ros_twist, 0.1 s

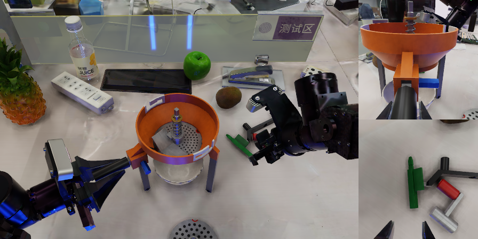R 445 -208 87, 49 30 -82, 53 -85 1, 25. L 362 86 126, 47 -88 4, -88 -47 -1, 20. Camera 71 -26 604, 65 -1 -76, -1 -100 0

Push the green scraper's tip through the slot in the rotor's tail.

right_twist: {linear: {x: 0.020, y: 0.001, z: -0.058}, angular: {x: -0.02, y: 0.11, z: 0.09}}
right_gripper: {position: 0.024}
left_twist: {linear: {x: 0.000, y: 0.000, z: 0.000}, angular: {x: 0.00, y: 0.00, z: 0.00}}
left_gripper: {position: 0.000}
